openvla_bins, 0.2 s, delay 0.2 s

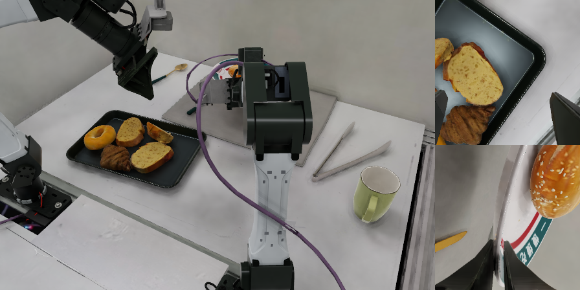R 90 -152 1018, -12 -17 98, -8 -98 -18, 6. L -148 -137 798, 67 44 60, 23 65 -73, 72. Camera 709, 0 -75 -66

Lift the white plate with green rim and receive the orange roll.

128 145 142 127 128 128 0 127 128 128 128 128 128 211
